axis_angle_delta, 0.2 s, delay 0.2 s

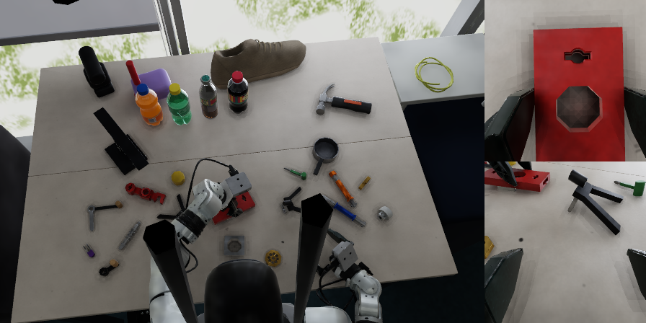R 223 -195 32, 78 57 -24, 58 -81 -4, 82. L 353 13 23, 16 -40 -90, -93 -38 0, 64. Camera -27 12 1047, 44 -3 -90, -8 -100 -1

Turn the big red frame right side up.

left position: -0.3 0.0 -0.4; rotation: 0.14 0.99 0.00 0.6; gripper: 2.3
